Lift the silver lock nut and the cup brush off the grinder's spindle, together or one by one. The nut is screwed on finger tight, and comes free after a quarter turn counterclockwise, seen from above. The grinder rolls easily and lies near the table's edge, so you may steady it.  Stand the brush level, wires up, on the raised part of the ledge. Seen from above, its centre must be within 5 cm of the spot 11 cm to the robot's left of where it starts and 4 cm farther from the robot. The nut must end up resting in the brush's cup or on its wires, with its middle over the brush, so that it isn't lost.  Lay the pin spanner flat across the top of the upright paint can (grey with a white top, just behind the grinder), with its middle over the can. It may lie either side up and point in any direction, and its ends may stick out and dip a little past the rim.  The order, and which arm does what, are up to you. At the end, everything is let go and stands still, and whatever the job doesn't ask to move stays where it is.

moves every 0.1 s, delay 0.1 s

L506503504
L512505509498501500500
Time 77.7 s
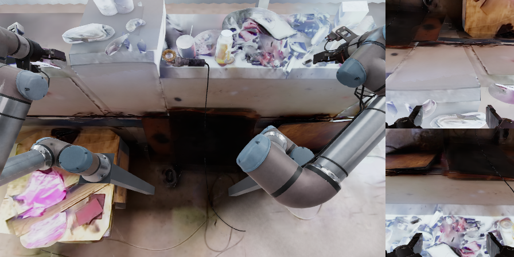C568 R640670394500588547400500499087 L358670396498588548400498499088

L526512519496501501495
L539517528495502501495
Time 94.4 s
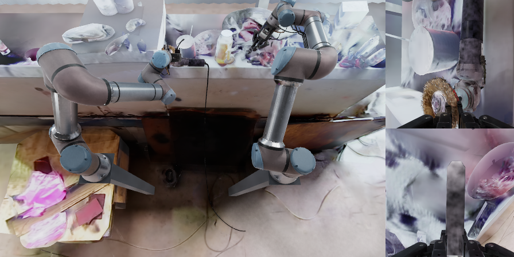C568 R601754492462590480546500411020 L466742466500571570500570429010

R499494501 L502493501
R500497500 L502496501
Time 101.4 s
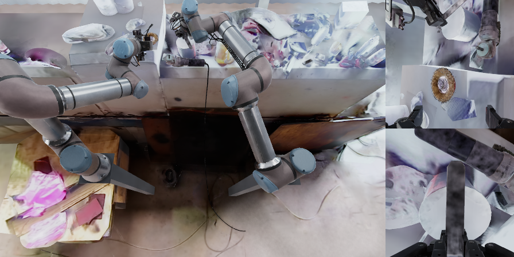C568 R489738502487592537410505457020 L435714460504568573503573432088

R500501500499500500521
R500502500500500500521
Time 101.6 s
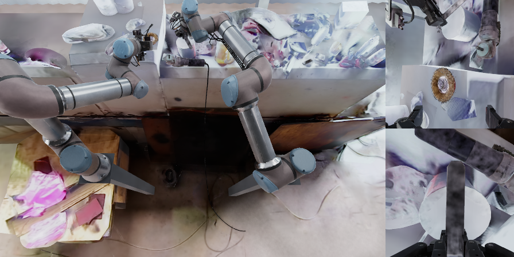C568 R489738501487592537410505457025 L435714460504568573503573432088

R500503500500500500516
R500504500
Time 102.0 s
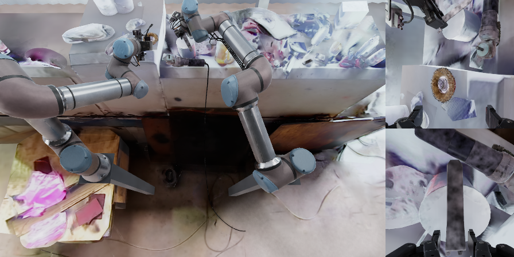C568 R489738502487592537410505457041 L435714460504568573503573432088

hold
hold
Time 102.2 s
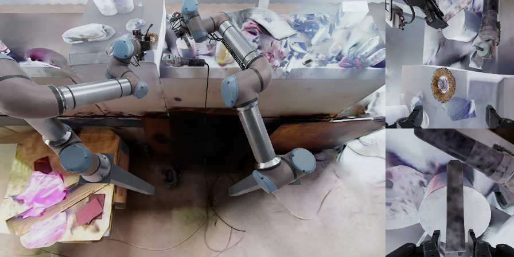C568 R489739502487592537410505457041 L435714460504568573503573432088

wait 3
R501494498
R501489496
R503476490
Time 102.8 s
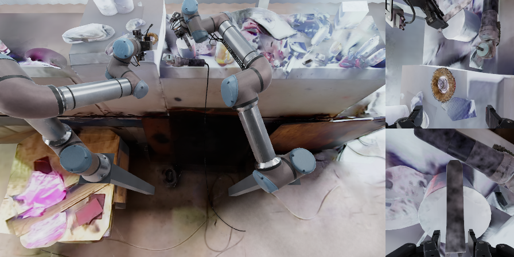C568 R489739501487592537410505457041 L435714460504568573503573432088

R505462486
R507446479500500500515
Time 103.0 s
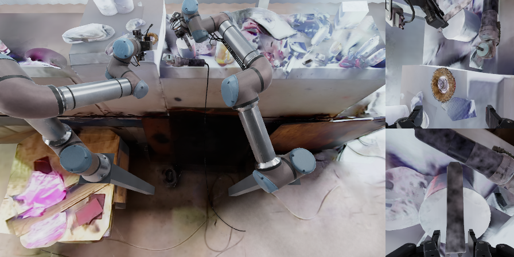C568 R490736500487592537410505457041 L435714460504568573503573432088

R508434474500500500515
R509430472500500500538
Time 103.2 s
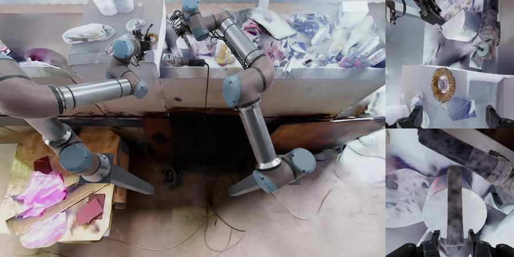C568 R491730498487592537410505457041 L435714460504568573503573432088

R509429472500500500538
R507440476500500500534
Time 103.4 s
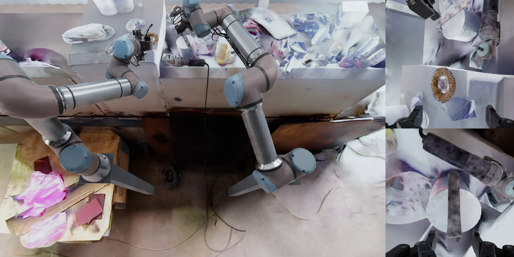C568 R492722495487592537410505457056 L435714460504568573503573432088

R506452481500500500531
R504467487500500500519
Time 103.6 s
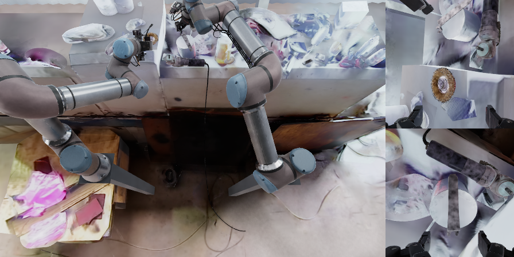C568 R493715492487592537410505457080 L435714460504568573503573432088

R502479492500500500508
R501487495
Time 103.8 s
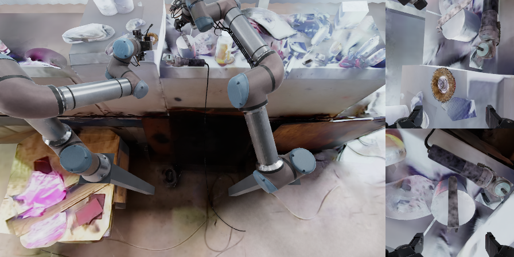C568 R493712491487592536410505457087 L435714460504568573503573432088

R500491497
R500493498
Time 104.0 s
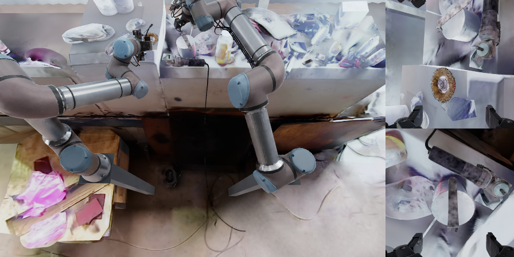C568 R493711490488592536410505457087 L435714460504568573503573432088

R499494499
R499495499
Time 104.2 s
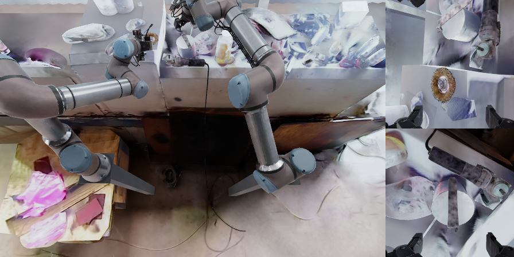C568 R493711490488592536410505457087 L435714460504568573503573432088

R499496500
R500498500
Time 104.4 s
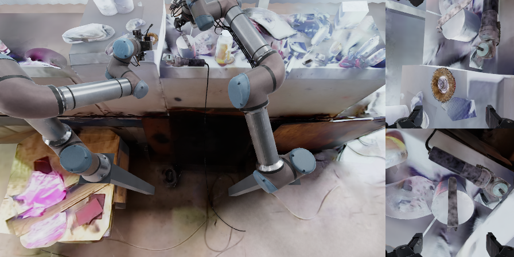C568 R493710490487592537410505457087 L435714460504568573503573432088

hold
hold
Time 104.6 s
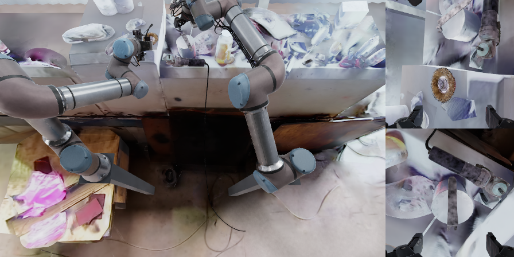C568 R493710490487592537410505457087 L435714460504568573503573432088

hold
hold
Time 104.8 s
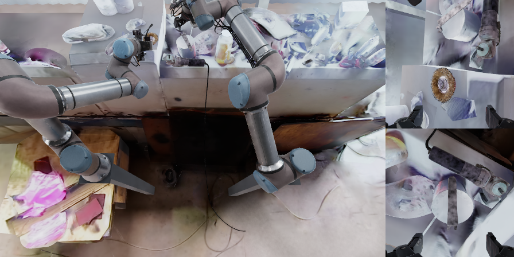C568 R493709490487592537410505457087 L435714460504568573503573432088

hold
hold
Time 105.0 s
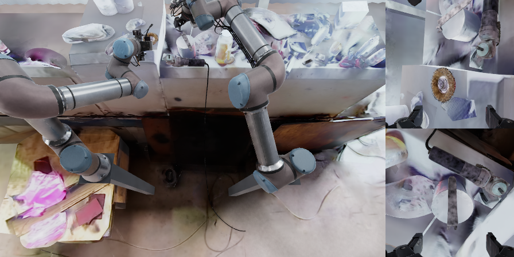C568 R493710490487592537410505457087 L435714460504568573503573432088

hold
hold
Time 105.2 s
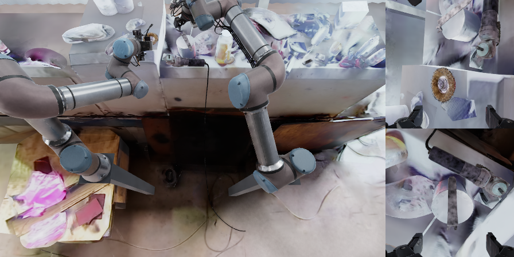C568 R493710490487592537410505457087 L435714460504568573503573432088

hold
hold
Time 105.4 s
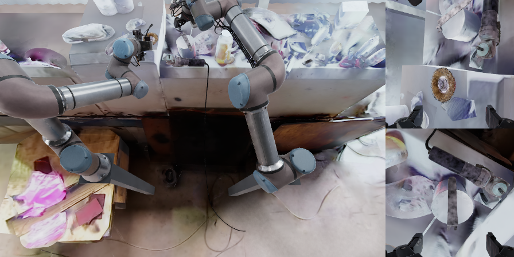C568 R493710490487592537410505457087 L435714460504568573503573432088

hold
hold
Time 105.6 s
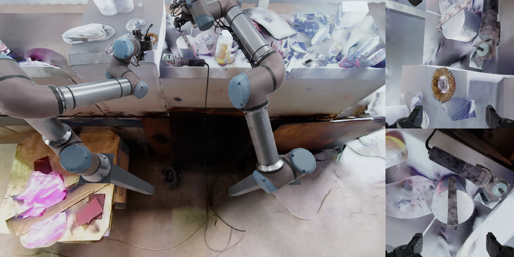C568 R493710490487592537410505457087 L435714460504568573503573432088

hold
hold
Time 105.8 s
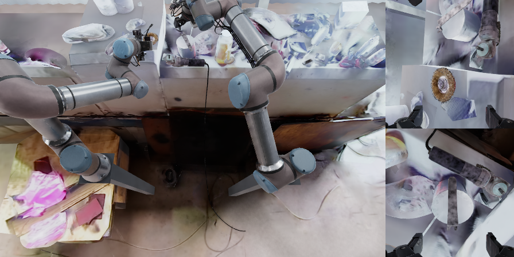C568 R493710490487592537410505457087 L435714460504568573503573432088

done
